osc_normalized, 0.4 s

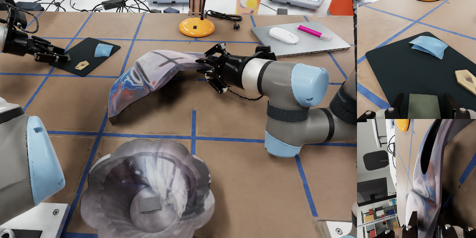R 507 -14 87, 67 66 -34, -33 -15 -93, 22. L 640 460 19, 44 -69 -57, -84 -54 1, 51. Camera -68 11 481, 68 5 -73, 6 -100 -1

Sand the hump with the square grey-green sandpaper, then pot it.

[-0.003, -0.006, -0.012, -0.004, 0.010, -0.001, 0.99, -0.001, -0.006, -0.017, 0.000, 0.000, 0.004, -0.16]
